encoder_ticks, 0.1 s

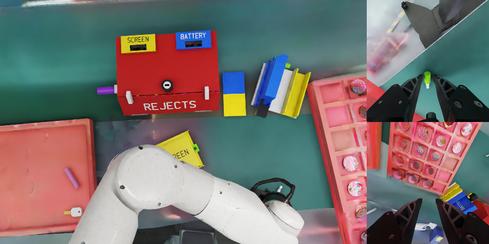R joints 56 -42 -92 -74 -97 -34 -50, 444 -470 248, 15 9 -98, -50 87 0, 32. L joints 16 -108 31 -92 31 2 -58, 162 -226 17, 11 -23 -97, 54 83 -14, 23. Camera 301 -1 868, 9 5 -99, 0 -100 -5
2682,1571,1000,1202,949,1666,1476,32,2227,821,2398,1003,2403,2069,1391,23

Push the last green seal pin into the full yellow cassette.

2682,1571,1000,1202,949,1666,1476,32,2234,820,2398,1009,2406,2070,1389,0
